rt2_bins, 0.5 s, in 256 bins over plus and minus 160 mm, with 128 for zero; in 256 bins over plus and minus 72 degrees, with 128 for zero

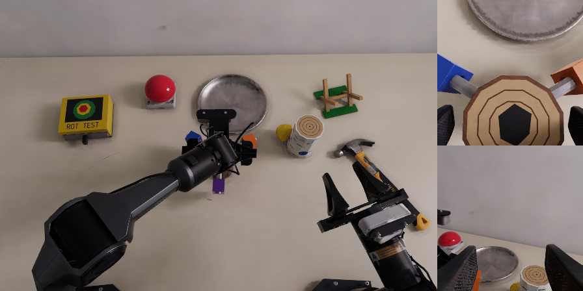R 220 -228 278, 94 33 2, 33 -94 3, 55. L 348 -4 111, 43 -3 -90, -7 -100 0, 95. Camera 1 1 876, 43 0 -90, -2 -100 0

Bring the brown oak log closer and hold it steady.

0 130 178 113 108 133 157 117 128 128 128 128 128 127 113
